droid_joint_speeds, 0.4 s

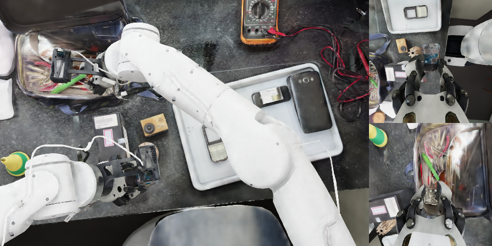R joints 12 -109 -34 -30 23 -34 40, 515 209 94, 8 58 -81, 99 -16 -2, 26. L joints -26 -18 20 -137 2 -21 -50, 264 110 153, 5 -53 -85, -100 -9 0, 35. Camera 192 17 1148, 18 -2 -98, -11 -99 0

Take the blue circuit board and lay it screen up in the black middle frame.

[0.02, 0.31, 0.58, -0.17, 0.12, 0.06, 0.43, 0.78, 0.00, 0.00, 0.00, 0.00, 0.00, 0.00, 0.00, 0.76]
